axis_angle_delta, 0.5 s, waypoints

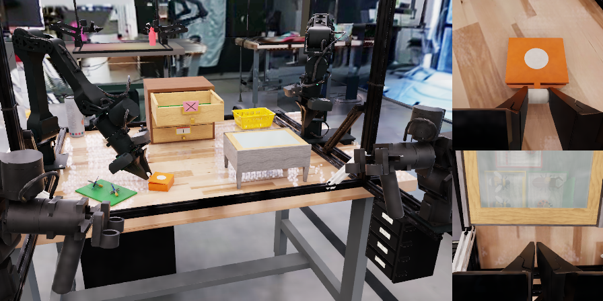R -226 -311 155, 1 13 -99, 100 -5 0, 0. L -201 162 35, -24 -53 -81, -91 42 -1, 20. Camera -1255 228 503, 90 -26 -36, -27 -96 0

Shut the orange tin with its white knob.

right position: 0.0 0.0 0.0; rotation: 0.71 -0.62 -0.33 0.2
left position: 0.1 0.2 -0.6; rotation: 0.82 -0.39 0.42 0.6; gripper: 1.4
